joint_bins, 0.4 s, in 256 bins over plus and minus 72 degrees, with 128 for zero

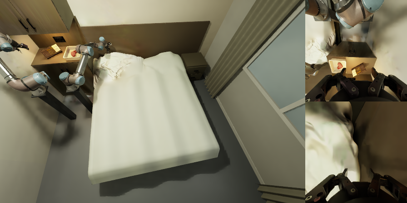R joints -112 -163 -43 -46 88 74, 817 -689 258, 28 -16 -95, 95 -8 29, 75. L joints -59 -35 -113 -96 77 28, 263 131 781, 48 1 -88, -1 100 1, 88. Camera -1200 -976 1695, 49 -15 -86, -22 -97 4

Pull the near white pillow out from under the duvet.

128 120 136 128 128 128 220 128 128 128 128 128 128 255
